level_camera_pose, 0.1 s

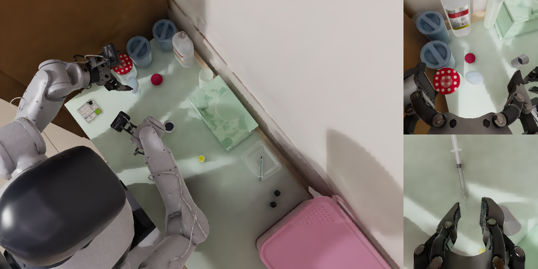R -207 1410 223, -18 97 15, 55 -3 84, 32. L -255 1249 416, 75 59 30, 37 1 -93, 121. Camera 1471, 0 99 16, 100 0 0
R448852306482597515555497584032 L436812354575559530537501407121

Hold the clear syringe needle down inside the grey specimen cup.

R442854307484598511550498587032
